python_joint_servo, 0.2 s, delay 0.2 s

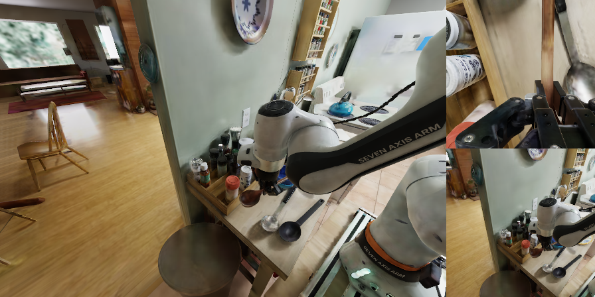R joints 12 -23 18 -162 -8 139 -48, 324 136 122, 8 -21 -98, -99 11 -11, 14. Camera 107 482 568, 67 -48 -57, -59 -81 0
arm.servo_j([0.212, -0.408, 0.319, -2.824, -0.142, 2.429, -0.839])
arm.gripper.move(0.014)

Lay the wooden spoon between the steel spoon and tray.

arm.servo_j([0.168, -0.096, 0.487, -2.732, -0.372, 2.644, -0.544])
arm.gripper.move(0.000)
